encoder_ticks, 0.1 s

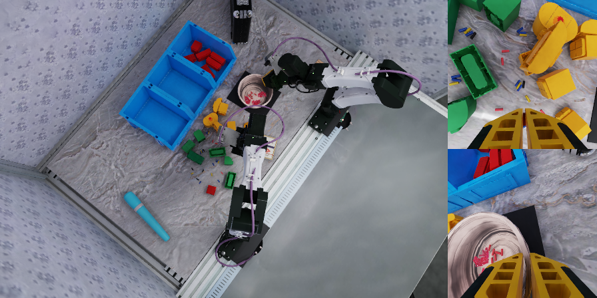R joints 12 60 19 -5 -2 24, 273 -239 64, 67 18 -72, -7 -95 -30, 6. L joints -63 97 60 -39 -24 -80, 218 36 66, 45 -1 -89, 32 -93 17, 2. Camera 87 285 1290, 11 -16 -98, -79 -61 1
2185,2728,2269,1992,2024,2322,6,1332,3152,2734,1602,1775,1135,2

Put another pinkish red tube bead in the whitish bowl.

2185,2728,2269,1993,2025,2322,2,1327,3130,2744,1601,1776,1135,0
